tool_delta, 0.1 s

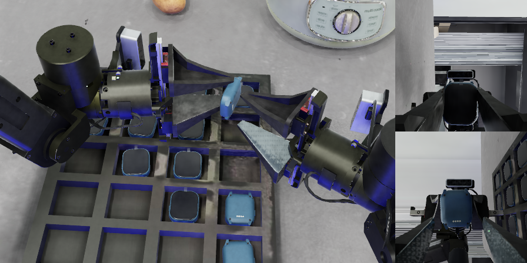R 60 471 375, -80 1 60, 1 100 -1, 52. L 31 467 408, 100 -1 4, -1 -100 1, 38. Camera 625, 0 80 60, 100 0 0

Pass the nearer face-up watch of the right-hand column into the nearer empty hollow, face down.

R496499514501500495498 L500500500500500500490
